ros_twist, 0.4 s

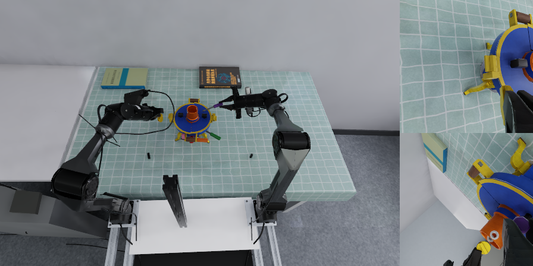R 425 -128 213, 27 82 -51, -69 -20 -70, 15. L 347 160 238, 51 -40 -76, -12 -91 40, 3. Camera -194 -8 968, 52 -2 -85, -1 -100 2

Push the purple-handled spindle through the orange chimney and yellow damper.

right_twist: {linear: {x: -0.006, y: 0.021, z: -0.001}, angular: {x: 0.00, y: 0.00, z: 0.00}}
right_gripper: {position: 0.000}
left_twist: {linear: {x: 0.000, y: 0.000, z: -0.001}, angular: {x: 0.00, y: 0.00, z: 0.00}}
left_gripper: {position: 0.000}
